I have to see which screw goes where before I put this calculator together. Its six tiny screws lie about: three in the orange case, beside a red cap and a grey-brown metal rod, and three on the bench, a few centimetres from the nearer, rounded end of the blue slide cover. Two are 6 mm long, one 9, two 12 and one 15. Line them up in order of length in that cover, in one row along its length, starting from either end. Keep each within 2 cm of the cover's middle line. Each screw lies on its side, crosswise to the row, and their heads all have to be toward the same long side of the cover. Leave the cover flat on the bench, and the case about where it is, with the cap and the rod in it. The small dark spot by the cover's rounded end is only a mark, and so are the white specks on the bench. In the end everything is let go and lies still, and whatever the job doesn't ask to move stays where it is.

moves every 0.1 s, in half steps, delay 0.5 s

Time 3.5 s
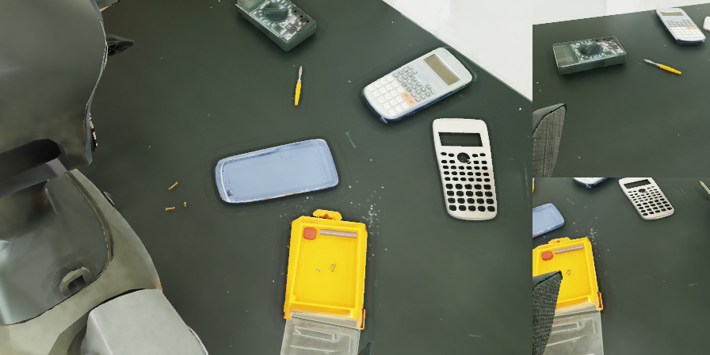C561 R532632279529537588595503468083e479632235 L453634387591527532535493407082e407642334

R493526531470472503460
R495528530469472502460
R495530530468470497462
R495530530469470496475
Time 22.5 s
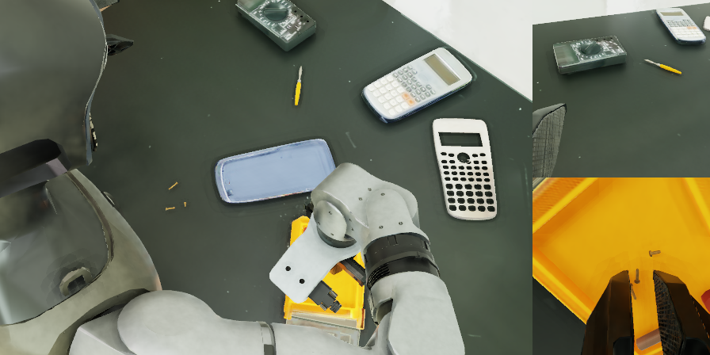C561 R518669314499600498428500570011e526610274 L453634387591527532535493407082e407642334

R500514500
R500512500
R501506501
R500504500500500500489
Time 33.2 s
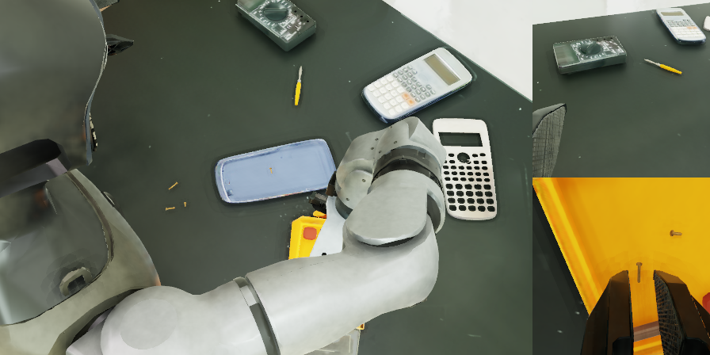C561 R521669316492598483410500543012e522601294 L453634387591527532535493407082e407642334

R501504501
R503504500501500499488
R503504500501500499488
R496504501
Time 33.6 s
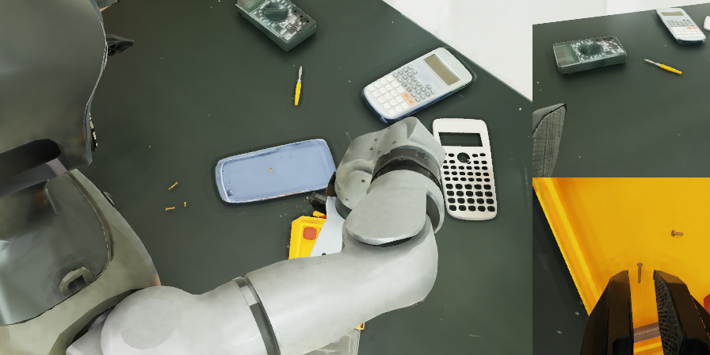C561 R521670316492598483410500543012e522601294 L453634387591527532535493407082e407642334

R496504501
R497494503
R499486501
R496476501
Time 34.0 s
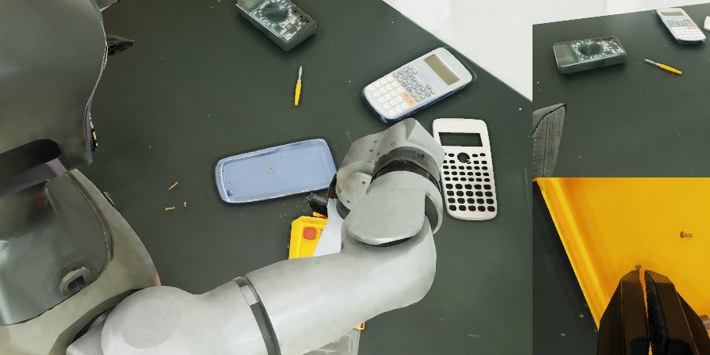C561 R522670316493598482410501543002e522602294 L453634387591527532535493407082e407642334

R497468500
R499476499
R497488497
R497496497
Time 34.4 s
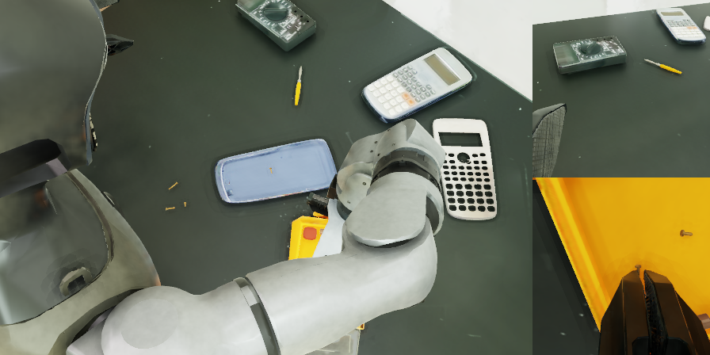C561 R522670316493598483410501543001e522601294 L453634387591527532535493407082e407642334

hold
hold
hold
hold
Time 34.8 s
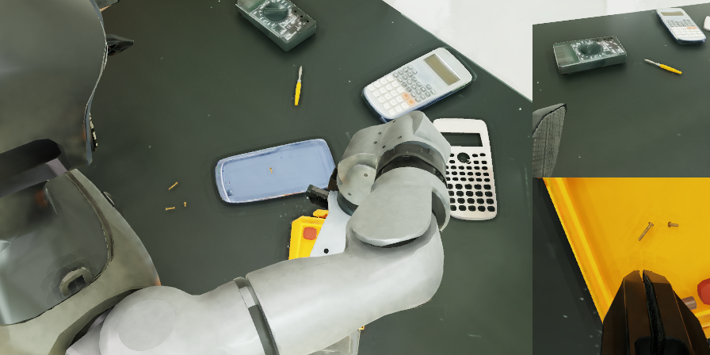C561 R522666316492598484410500543000e522599293 L453634387591527532535493407082e407642334

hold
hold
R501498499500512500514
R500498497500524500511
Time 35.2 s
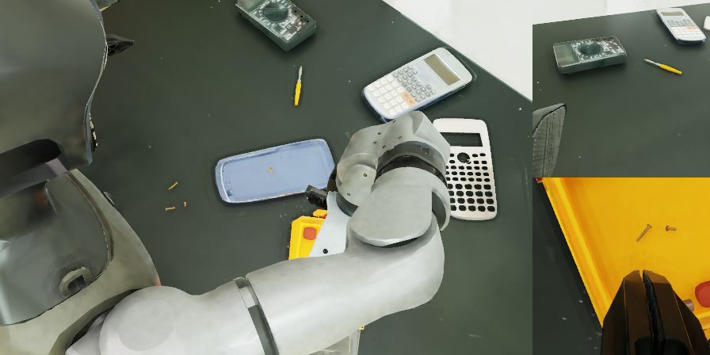C561 R521666316492598483410500543000e522599293 L453634387591527532535493407082e407642334

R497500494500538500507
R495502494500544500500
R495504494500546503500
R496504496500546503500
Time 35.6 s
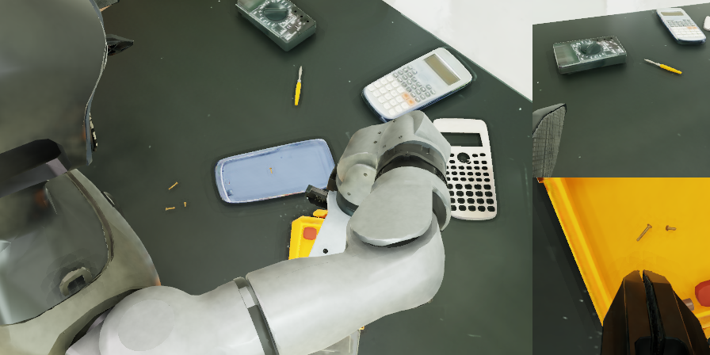C561 R521666316492598483410500543002e523599292 L453634387591527532535493407082e407642334

R496506496501548501500
R495508491499548501500
R492512491499542501500
R492512494500536503500
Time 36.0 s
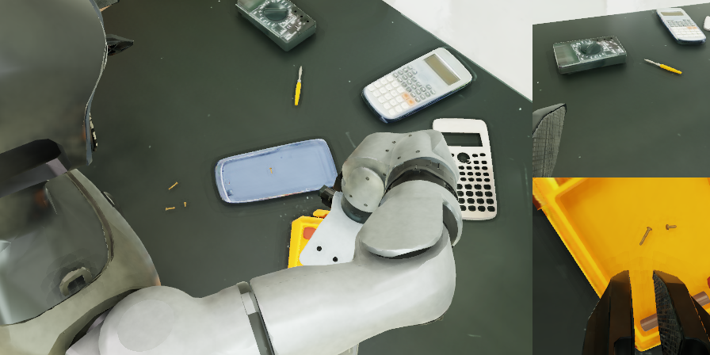C561 R522666315489598485422501562011e524597289 L453634387591527532535493407082e407642334

R494510497500522503500e505512482
R496506498499510501500e503512489
R496500504
R500498506
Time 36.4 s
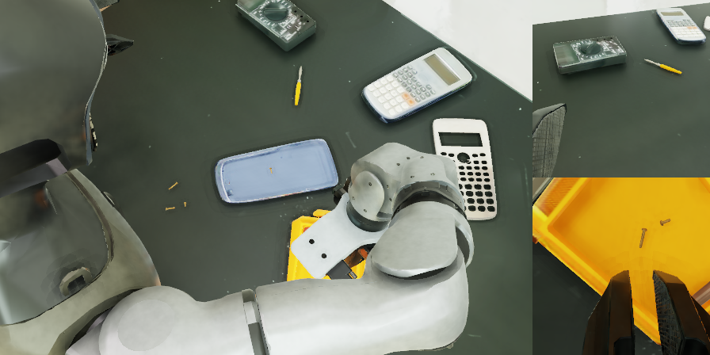C561 R522666314486598489440501580011e525597285 L453634387591527532535493407082e407642334

hold
hold
R496502501
hold
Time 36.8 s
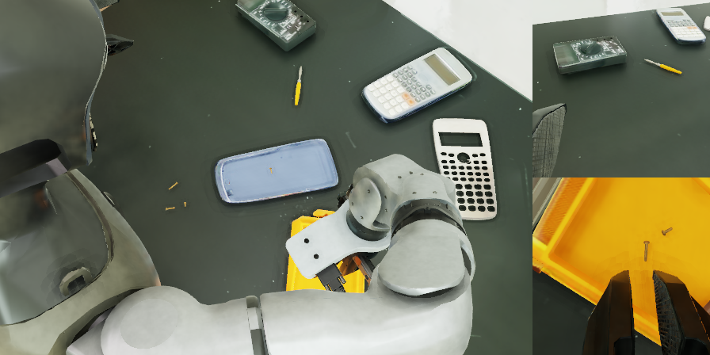C561 R521667313484598490454502589011e526598282 L453634387591527532535493407082e407642334

hold
hold
R494502497
R490502495
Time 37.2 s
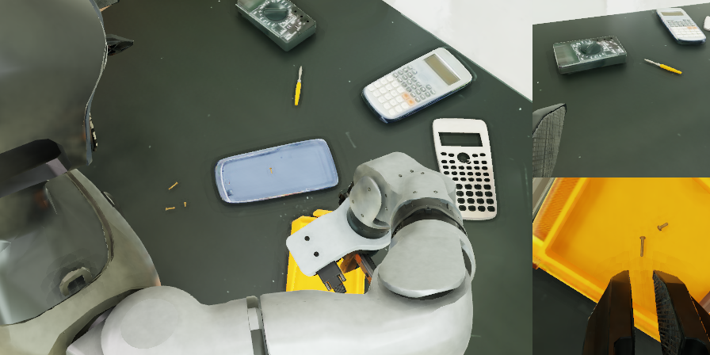C561 R521667313484598491454501589011e526598282 L453634387591527532535493407082e407642334

R489502494500502500500
R492502494
R493502496
R496506496
R499510496
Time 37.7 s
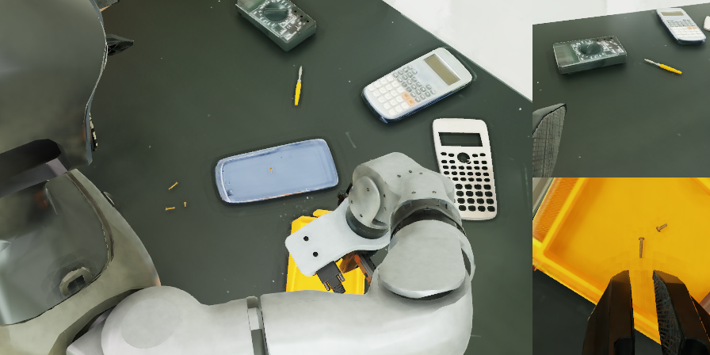C561 R520667313484598491454501589011e526598282 L453634387591527532535493407082e407642334

R500508497
R501504499
hold
hold
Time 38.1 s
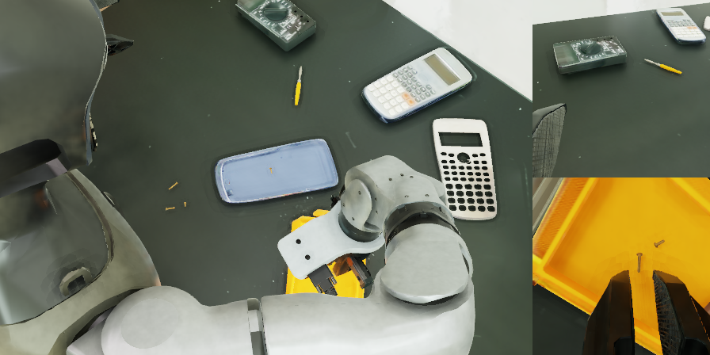C561 R519668313484598490454501589011e526598281 L453634387591527532535493407082e407642334

R499506499
R499512499
R500514497
R503512497
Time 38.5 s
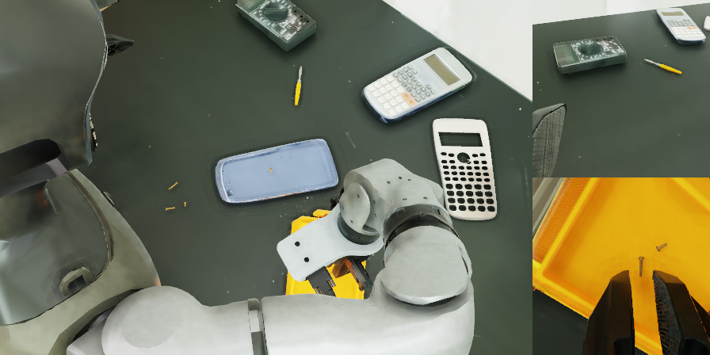C561 R519669312484598491455501589011e526598281 L453634387591527532535493407082e407642334

R503506497
R501504499
hold
R501504499
hold
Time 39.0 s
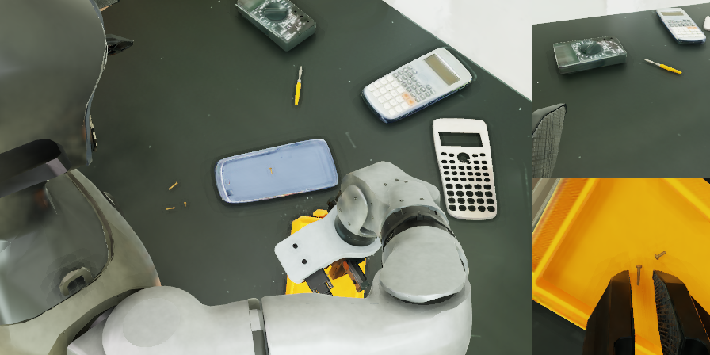C561 R518670312484598491454501589011e526599281 L453634387591527532535493407082e407642334

R501504499
hold
hold
R501504499500502500489
R501504499500502500489
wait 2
R500494500
R500488500
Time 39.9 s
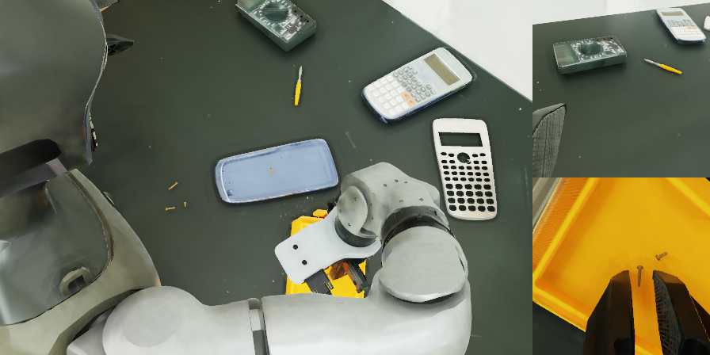C561 R518670312484598490454502589006e526599281 L453634387591527532535493407082e407642334

R499476499
R499466501
R497474500
R496488501
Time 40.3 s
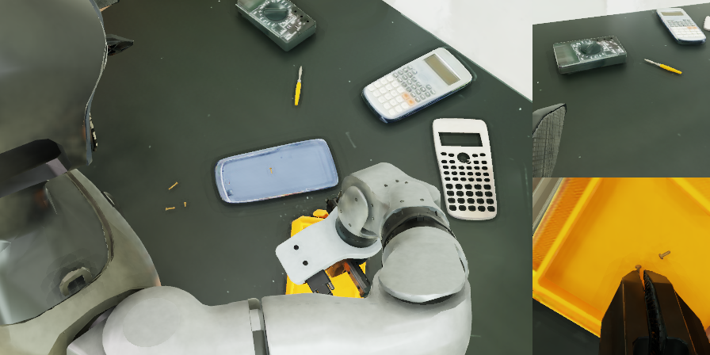C561 R518670312484598490454501589001e526599281 L453634387591527532535493407082e407642334

R497494503
R498494504
R498494504
R498494504
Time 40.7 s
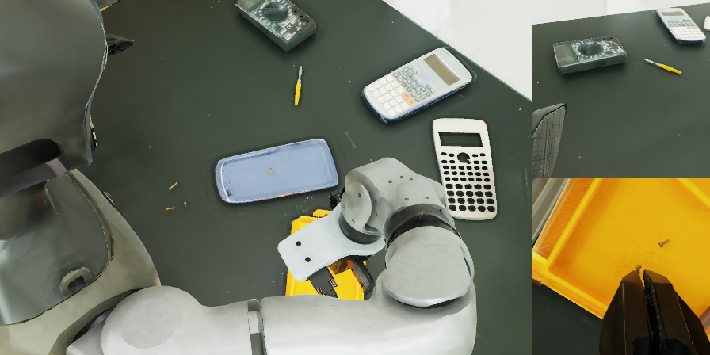C561 R519667312485598491455502589001e526597280 L453634387591527532535493407082e407642334

R500496503
hold
hold
hold
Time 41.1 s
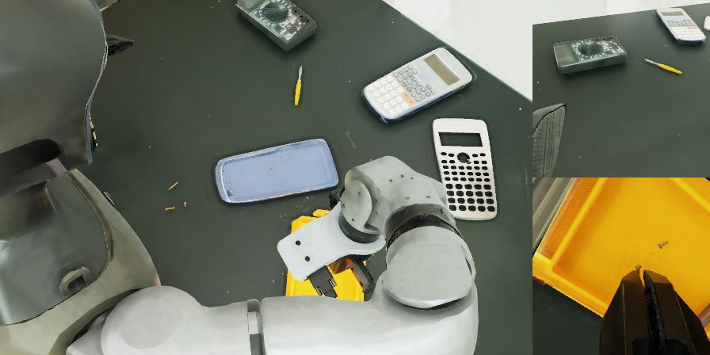C561 R519667312485598490455502589001e526597280 L453634387591527532535493407082e407642334

R498492510500512500500
R494486517500524500500
R491486528500538500500
R488490531500544500500
R488492534500548500500
R486494535500548500500
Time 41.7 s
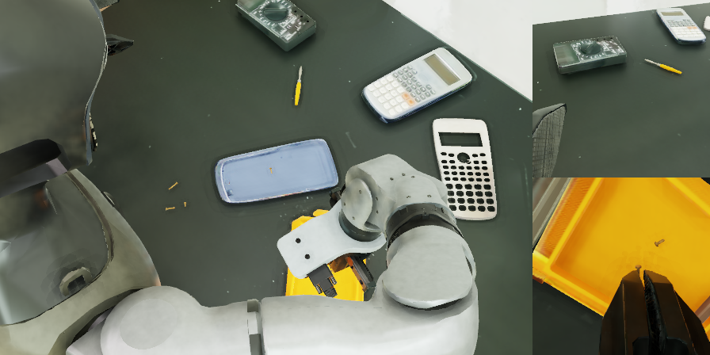C561 R519666312484598491456501590001e526597280 L453634387591527532535493407082e407642334

R486496535500548500500
R486496535500548500500
R487496536500550500500
R489496538501550499500e498514515
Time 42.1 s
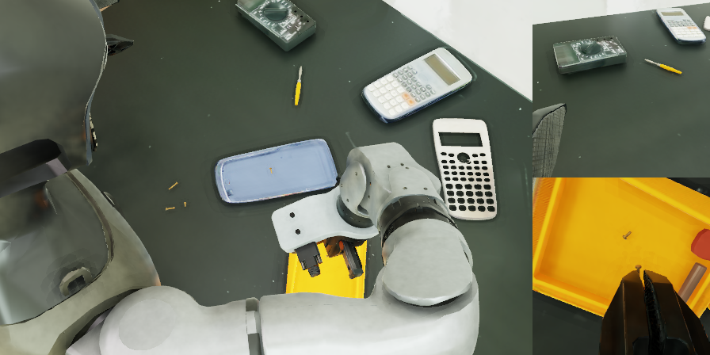C561 R518664316483598494473501596001e526596280 L453634387591527532535493407082e407642334

R490498536501550499500e497516517
R490498536501548499500
R490498536501548499500
R489500535500548500500
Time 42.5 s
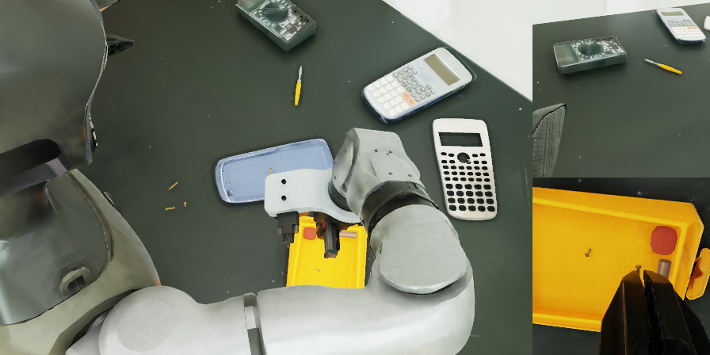C561 R515663323482598499505502600001e525596283 L453634387591527532535493407082e407642334

R492500535500550500500
R492502535500550500500
R495502532500552497500
R493504534500550497500
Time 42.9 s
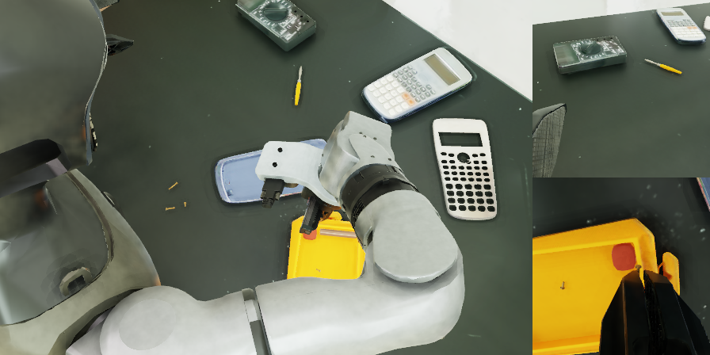C561 R512662330483598504534502594001e525597287 L453634387591527532535493407082e407642334

R495504532500550497500
R496506534501550499500
R496506534501550499500e478538529
R495508535500550500500
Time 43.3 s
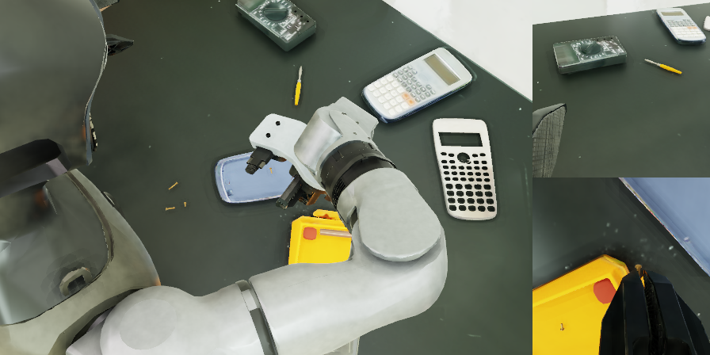C561 R510663336485598509559502581001e523599292 L453634387591527532535493407082e407642334

R496508534500548497500
R503508530502544496500
R504510519500536497500
R504512513500524497500
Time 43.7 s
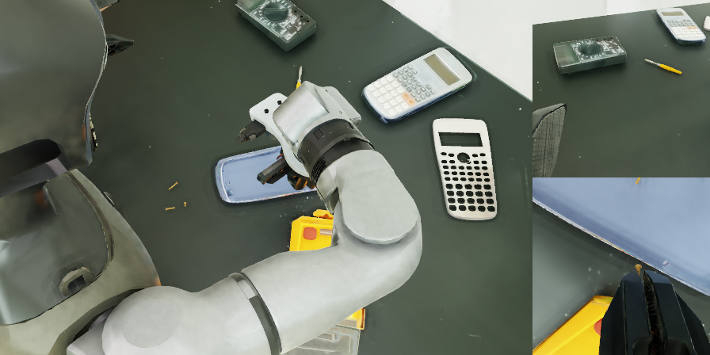C561 R508664342488599513580502561001e519604298 L453634387591527532535493407082e407642334

R503512509500516497500
R501514507499510499500
R500514506499508499500e494496508
R503514506500508497500e496496507
